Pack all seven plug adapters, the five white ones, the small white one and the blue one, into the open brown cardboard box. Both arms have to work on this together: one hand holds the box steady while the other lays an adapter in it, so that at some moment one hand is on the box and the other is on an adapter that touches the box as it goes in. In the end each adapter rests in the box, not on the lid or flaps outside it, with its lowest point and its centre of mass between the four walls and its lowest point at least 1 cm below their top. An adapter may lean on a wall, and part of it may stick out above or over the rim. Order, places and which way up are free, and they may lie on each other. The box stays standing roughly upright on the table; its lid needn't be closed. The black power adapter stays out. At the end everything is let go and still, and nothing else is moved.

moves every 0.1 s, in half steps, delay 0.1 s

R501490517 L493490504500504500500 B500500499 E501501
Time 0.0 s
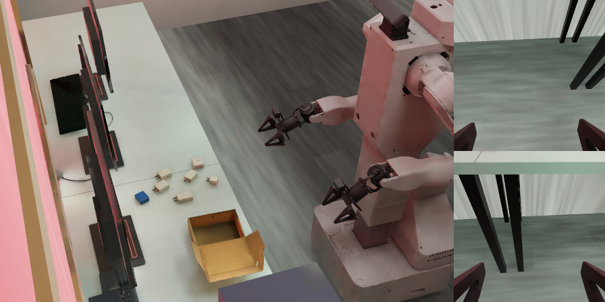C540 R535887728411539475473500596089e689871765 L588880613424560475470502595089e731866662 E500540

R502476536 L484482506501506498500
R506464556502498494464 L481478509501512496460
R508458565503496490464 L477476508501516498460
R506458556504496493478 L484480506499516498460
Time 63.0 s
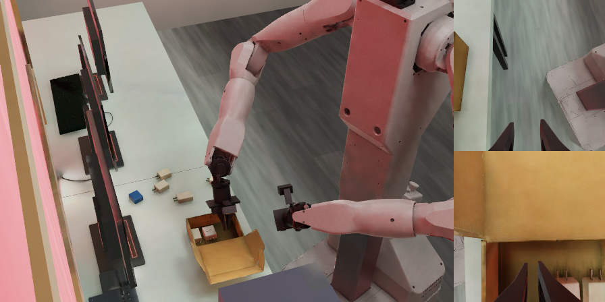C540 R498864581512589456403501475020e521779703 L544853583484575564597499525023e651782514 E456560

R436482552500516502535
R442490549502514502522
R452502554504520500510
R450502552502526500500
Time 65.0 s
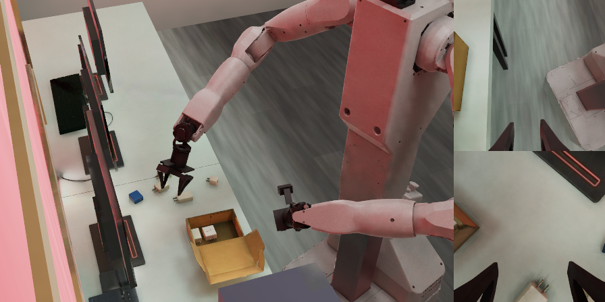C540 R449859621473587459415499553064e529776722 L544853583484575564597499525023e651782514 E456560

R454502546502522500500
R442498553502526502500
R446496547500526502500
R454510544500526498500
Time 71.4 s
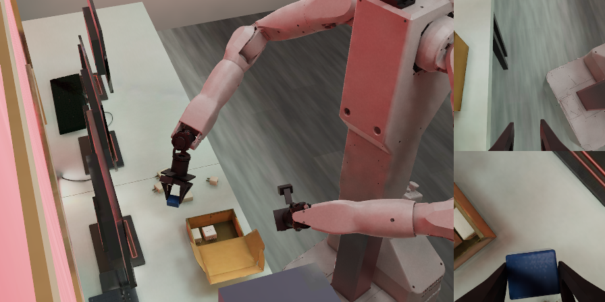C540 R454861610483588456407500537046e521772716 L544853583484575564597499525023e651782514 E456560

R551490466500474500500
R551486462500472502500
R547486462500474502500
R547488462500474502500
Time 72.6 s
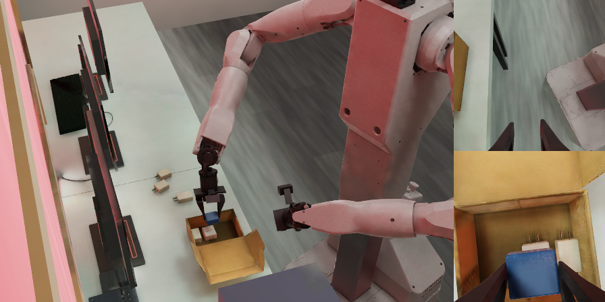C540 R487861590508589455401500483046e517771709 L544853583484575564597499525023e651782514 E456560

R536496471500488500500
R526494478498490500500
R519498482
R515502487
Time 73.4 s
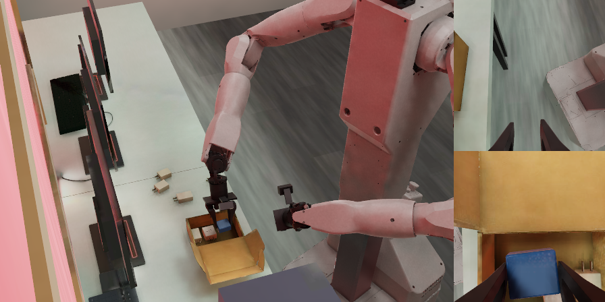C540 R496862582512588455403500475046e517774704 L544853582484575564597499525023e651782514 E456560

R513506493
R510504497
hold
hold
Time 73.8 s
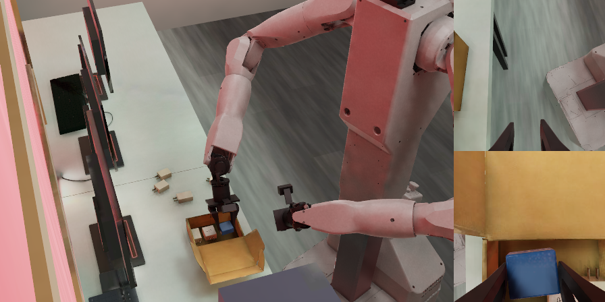C540 R498863581512588455403500474046e517775703 L544853582484575564597499525023e651782514 E456560

hold
R496516502502498500500
R496532500
R498548498502498502500
R503550492
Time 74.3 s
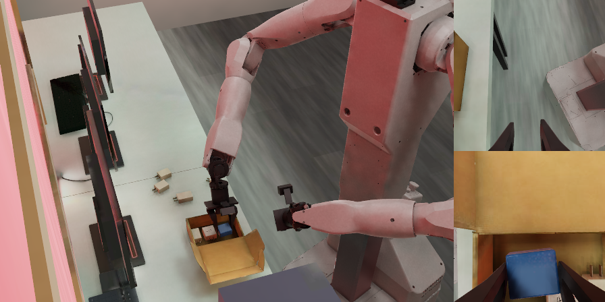C540 R496868582511589456403500474046e518776702 L544853582484575564597499525023e651782514 E456560

R505548494
R506544496
R504536500
R502528498
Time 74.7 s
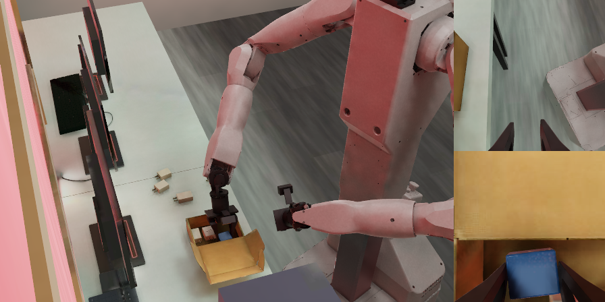C540 R497877582512589457404500473046e520779698 L544853582484575564597499525023e651782514 E456560

R502518496
R502512496
R504504498500498498514
R504504500500498500508
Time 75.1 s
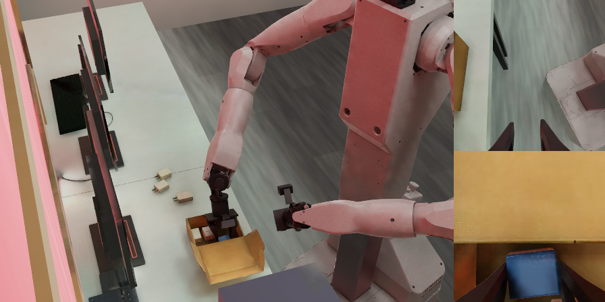C540 R497881581512589456404500473048e520781696 L544853582484575564597499525023e651782514 E456560

hold
R502496496
R502496498
R502496498
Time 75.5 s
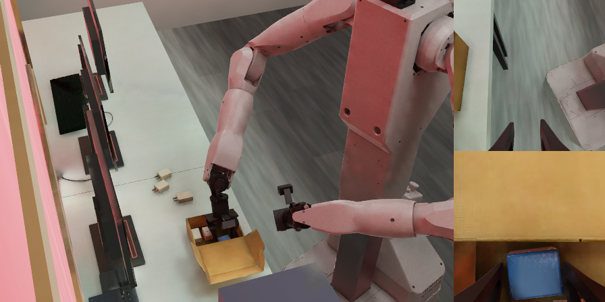C540 R497882582512589457404500472054e521781696 L544853582484575564597499525023e651782514 E456560

R502496498
R502488498
R500478498
R498464500
R496454502
R491440509
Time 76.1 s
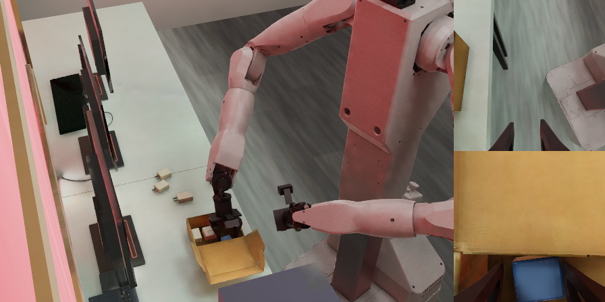C540 R500879580513589456404500471054e520780697 L544853582484575564597499525023e651782514 E456560

R487426507e490476529
R486422527500494500495e486466545
R492430553502486500495
R493460583506480501500
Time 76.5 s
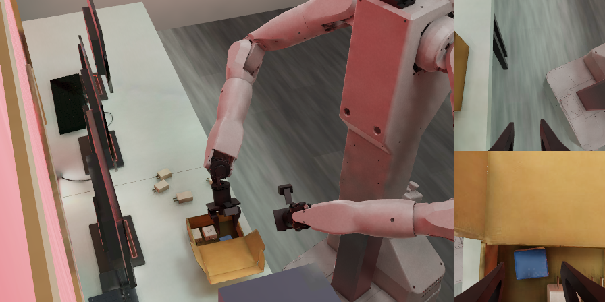C540 R499864581515588456405500468050e518776703 L544853582484575564597499525023e651782514 E456560

R490478591506476503500
R489486581504478504500
R490488575502478504500
R488488575502476504500
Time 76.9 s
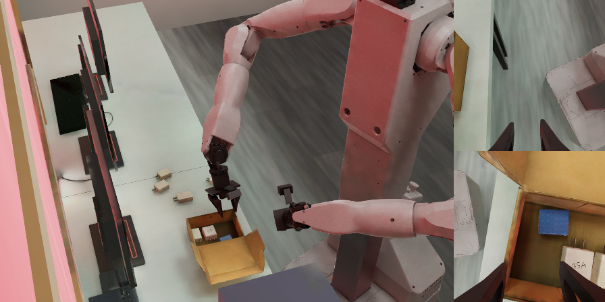C540 R500861597521590462412501453049e515767713 L544853582484575564597499525023e651782514 E456560

R488492577504476504500
R483494580504476504500
R480492578504474504500
R478492576504476504500
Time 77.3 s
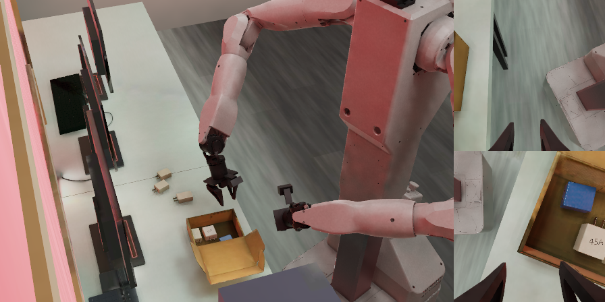C540 R499861611527591468422501438049e514760720 L544853582484575564597499525023e651782514 E456560

R474492574502476504500
R472492577502476504500
R470494575504476504500e507476532
R462494575504476506500e506478528
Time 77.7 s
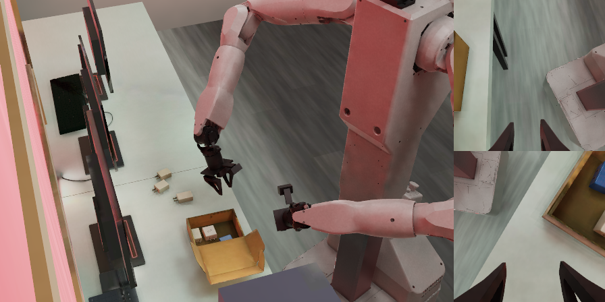C540 R497860624531592475435501424049e514755725 L544853583484575564597499525023e651782514 E456560

R464496575502476504500
R471502579504478504500
R462500577504478504500
R458498574504476504500
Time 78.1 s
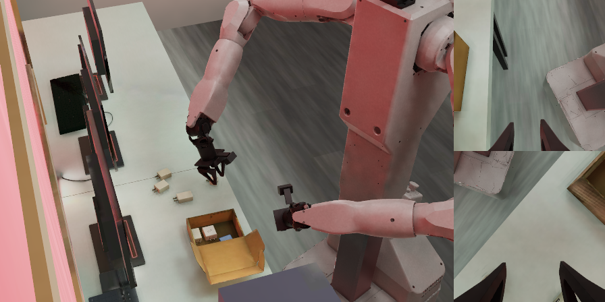C540 R491860637532593481450500414049e515751729 L544853583484575564597499525023e651782514 E456560

R458500570504476504500
R463508561502480504500
R470516553500484504500
R480520548502488504500
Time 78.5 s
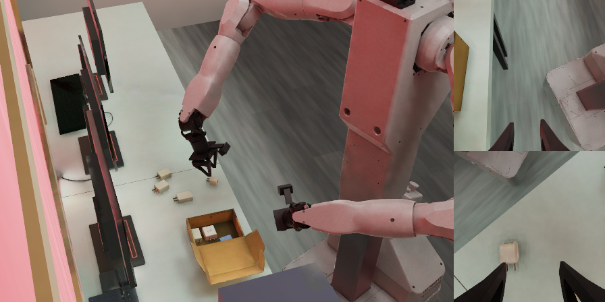C540 R485862649533594488465501406049e515749731 L544853583484575564597499525023e651782514 E456560

R483516540502492502500
R486508527500494502500
R494512519
R501516514
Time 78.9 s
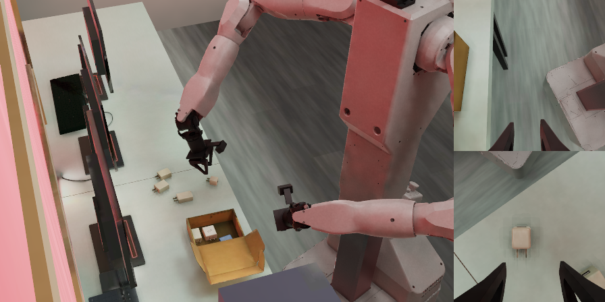C540 R481865655532594490471500404049e515749731 L544853583484575564597499525023e651782514 E456560

R505516510
R503514510502498500500e508514499
R504514504e508514497
R510518503
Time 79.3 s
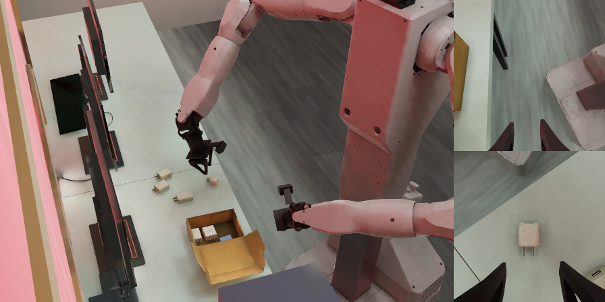C540 R481868657531595491471500404049e516750731 L544853583484575564597499525023e651782514 E456560

R513518509
R500506504
hold
hold
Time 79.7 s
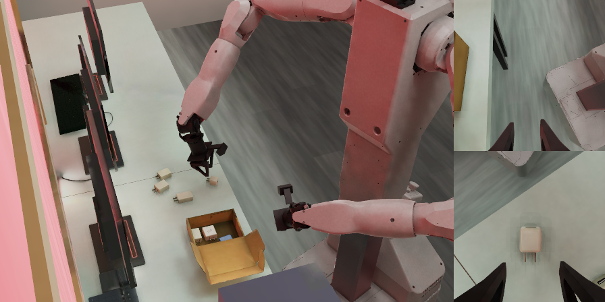C540 R482870658532594492472501404049e516752731 L544853583484575564597499525023e651782514 E456560

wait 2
R512512497
R522524496
R528536496500500498500
R526542498
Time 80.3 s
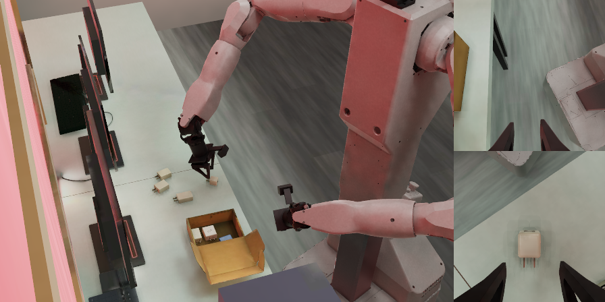C540 R484873657532594491472500404049e517753730 L544853583484575564597499525023e651782514 E456560

R516536499
R512528497
R508518495
R506512498
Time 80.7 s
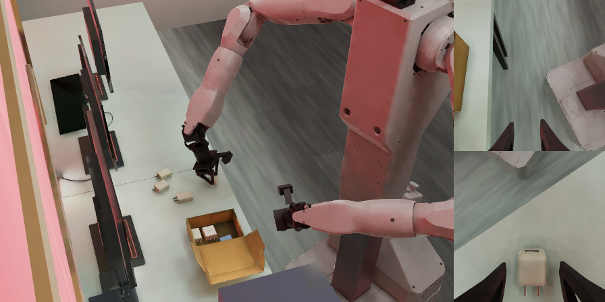C540 R487880657533594491472501404049e517757728 L544853583484575564597499525023e651782514 E456560

R504506500500500500495
R502502502500500500495
R500498502500502500490
R500498502500502500490
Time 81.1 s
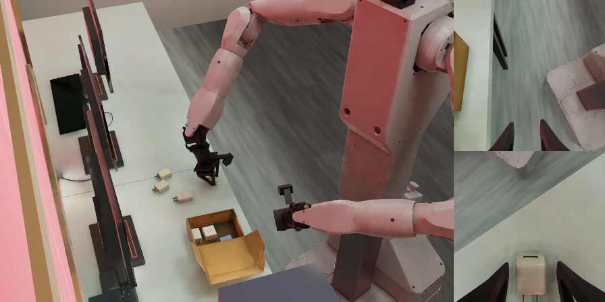C540 R487881656533594491472500404042e518758728 L544853583484575564597499525023e651782514 E456560

R500498502500500500490
R498498502500500500490
R498496502500500500490
R498496502500500500490
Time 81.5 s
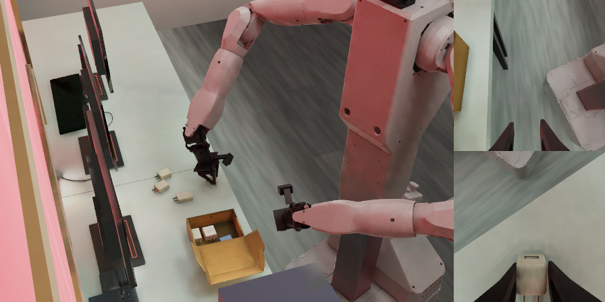C540 R487881656533594491472500404027e518758728 L544853583484575564597499525023e651782514 E456560

R500496500500500500490
R500498498500500500495
R500498500500500500495
R500478500500500500495
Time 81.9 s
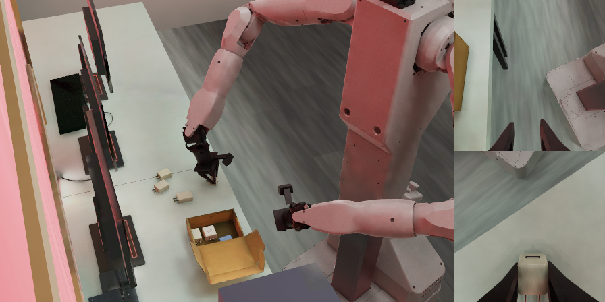C540 R487881656533594491472500404025e518758728 L544853583484575564597499525023e651782514 E456560

R500458500500500500505
R499428490500504500500
R492408495502510500500
R482404455498522502500
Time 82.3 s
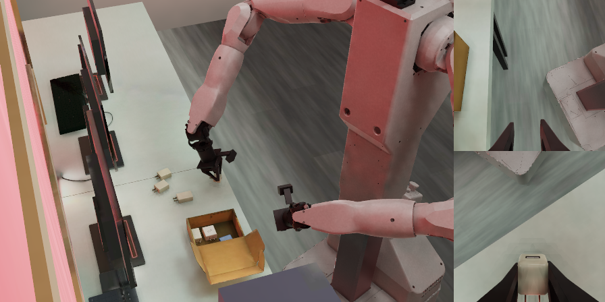C540 R491874655535593491471502404025e517755730 L544853583484575564597499525023e651782514 E456560

R479414423498534504500
R489450415498532502500e499512486
R501478412498526500500e500532474
R509496419498524498500
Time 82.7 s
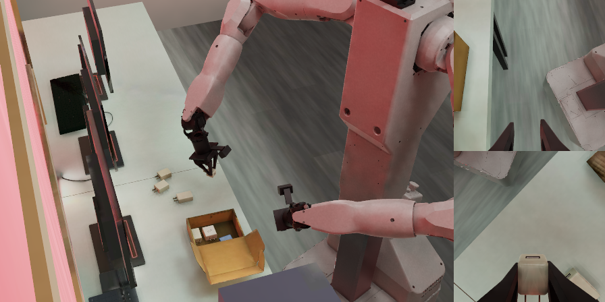C540 R484859642528595483451499413025e516751731 L544853583484575564597499525023e651782514 E456560

R520506428502524496500
R505500421500526498500
R499498418498526498500
R497494414498526500500
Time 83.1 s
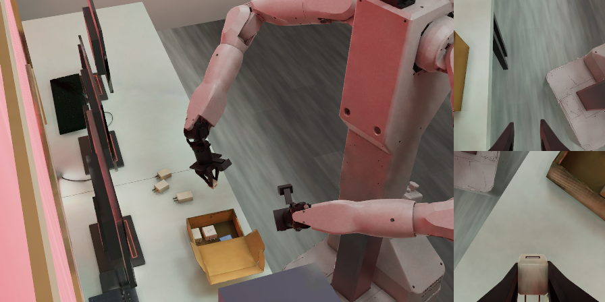C540 R487861630526594480436502423025e516758725 L544853583484575564597499525023e651782514 E456560

R495492414498526500500
R497492414498524500500
R497494414498526500500
R497492414498526500500
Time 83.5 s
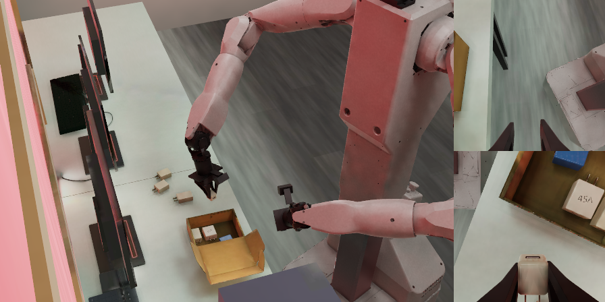C540 R486861615522595476423502437025e516764717 L544853583484575564597499525023e651782514 E456560

R499492414496526498500
R497492414496526500500e512542447
R497494414498526500500e513544445
R503496415498526498500
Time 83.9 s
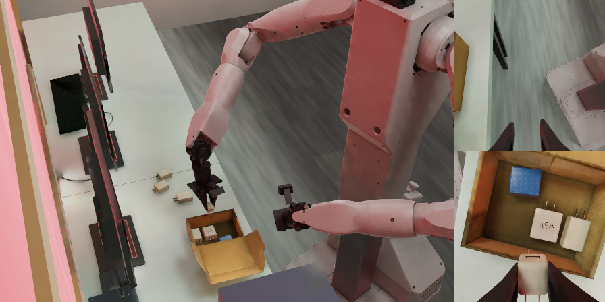C540 R483860599516594471412500453025e516771708 L544853583484575564597499525023e651782514 E456560

R510506425500522498500
R506504431500516498500
R501498440498512498500
R498494450498512500500
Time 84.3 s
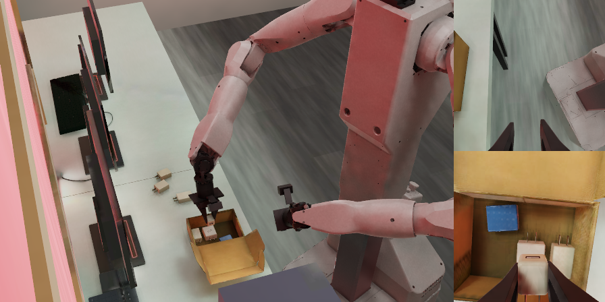C540 R485862587512595470406501465025e518778699 L544853583484575564597499525023e651782514 E456560

R494492458498510500500
R497498468
R498502474
R496500478
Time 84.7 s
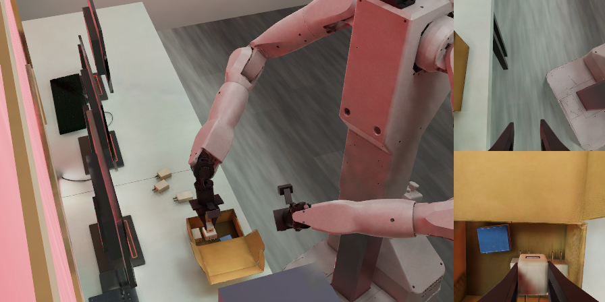C540 R484863581511594469405501470025e519780693 L544853583484575564597499525023e651782514 E456560

R496498478
R496500480498502500500
R498502480
R501502484
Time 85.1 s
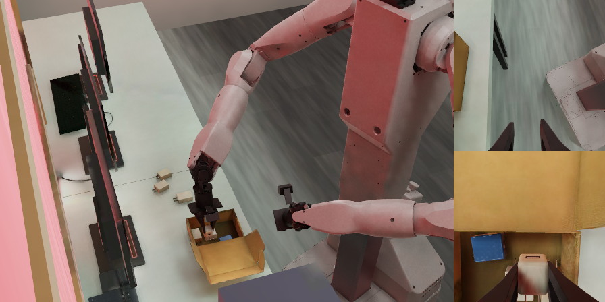C540 R483864578510594468404501472025e519781690 L544853583484575564597499525023e651782514 E456560

R499498488
R499494490
R498494494
R498494494
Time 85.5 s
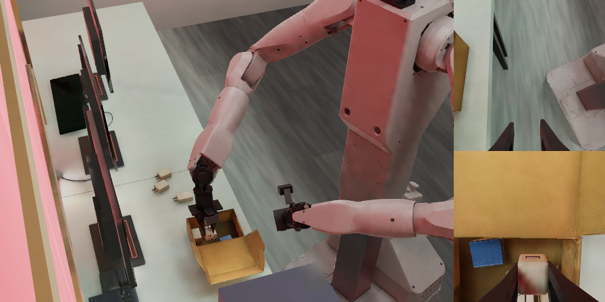C540 R483865576511594468404501472025e520782689 L544853583484575564597499525023e651782514 E456560

R498494494
R499494494
R502494496
R500496498
hold
hold
hold
R500496498
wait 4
R500514498500502502500
R498530496
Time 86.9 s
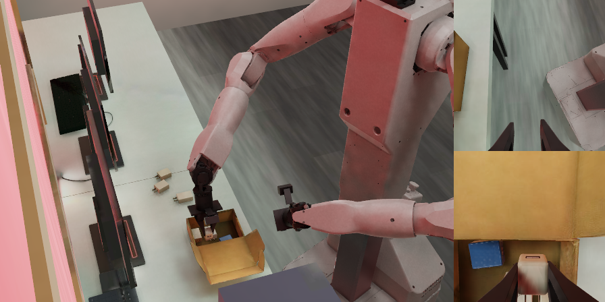C540 R483864576510594468404501472025e520782688 L544853583484575564597499525023e651782514 E456560

R500546498
R502552498
R504552502
R506548503
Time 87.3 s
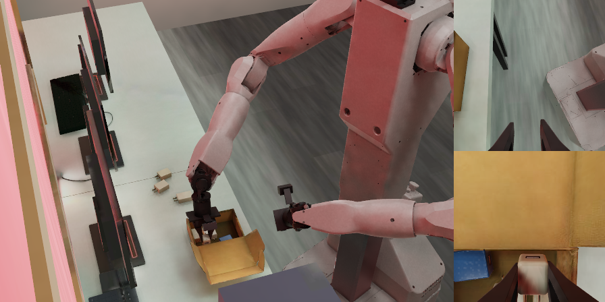C540 R481871574509594467404499473025e521784684 L544853583484575564597499525023e651782514 E456560

R506538505
R504532504
R504524504
R504518504
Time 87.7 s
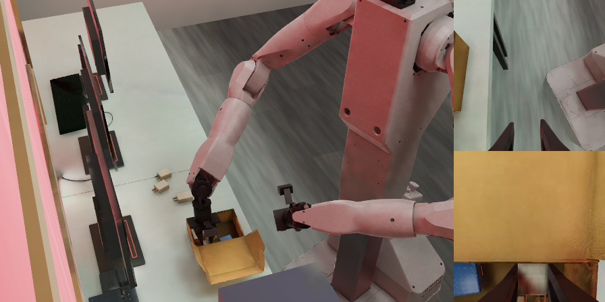C540 R482878574509594467404500473025e523786682 L544853583484575564597499525023e651782514 E456560

R504510506502500500514
R502506506502500500509
R502504506502500500505
R502504506
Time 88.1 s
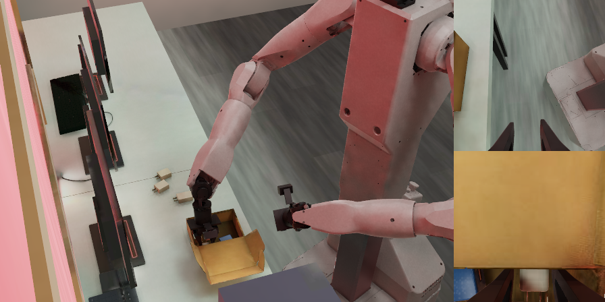C540 R482879574509594467404500473035e524787681 L544853583484575564597499525023e651782514 E456560

R502502504
R504502504
R502492504
R502482502
R500464502
R498452502
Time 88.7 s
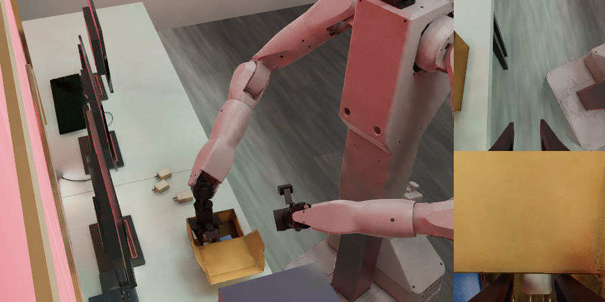C540 R483878573509594468404500472034e523787681 L544853583484575564597499525023e651782514 E456560

R493436511500502500524
R487428515500502502524
R475428538500500502515
R461436565
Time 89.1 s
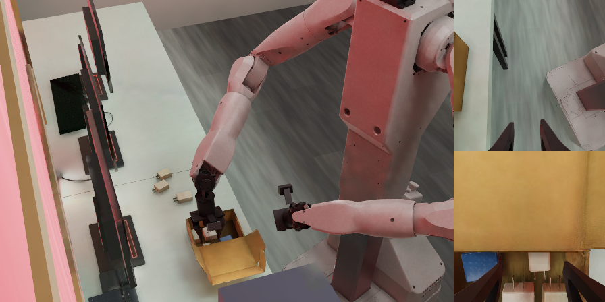C540 R485868574510594468404500471057e521783687 L544853583484575564597499525023e651782514 E456560

R453460582502492502500
R449480587504484502500
R464492567504484502500
R469494557504476504500
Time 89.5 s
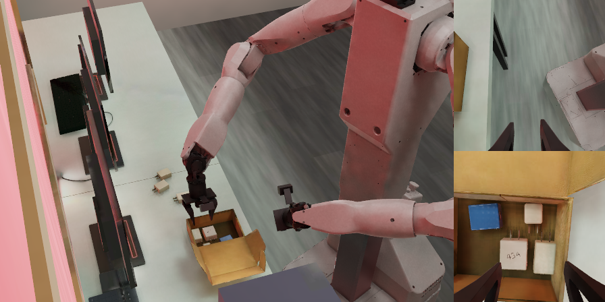C540 R477861588512595470406501465058e517777697 L544853583484575564597499525023e651782514 E456560

R472492549502466504500
R468490551504462504500
R464488549504462504500
R459488558504462506500
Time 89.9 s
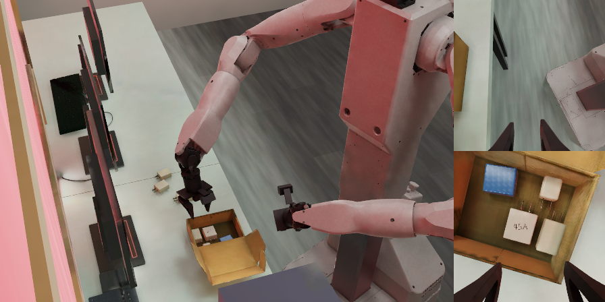C540 R475862597518595475418501442058e513772700 L544853583484575564597499525023e651782514 E456560

R461488556504462506500
R467490555504462506500
R466492553502462506500e495484512
R466490553502462506500e495486512
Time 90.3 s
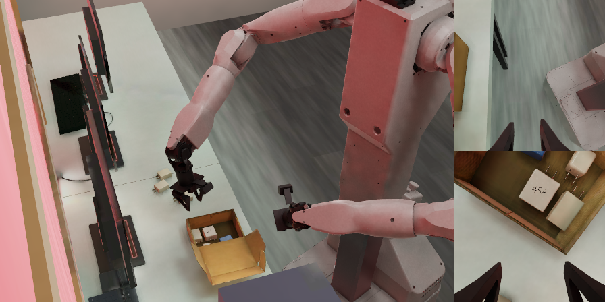C540 R470861607521596484438500421058e511767701 L544853583484575564597499525023e651782514 E456560

R469494555502464504500
R473496557504462504500
R471496559504462506500
R466490553502462506500
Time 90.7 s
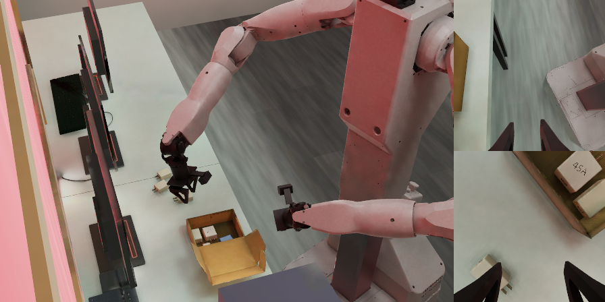C540 R466862617523597492463501407058e510765703 L544853583484575564597499525023e651782514 E456560

R464490553501462506500
R467498555501462506500
R473502557501462506500
R478512550502466506500
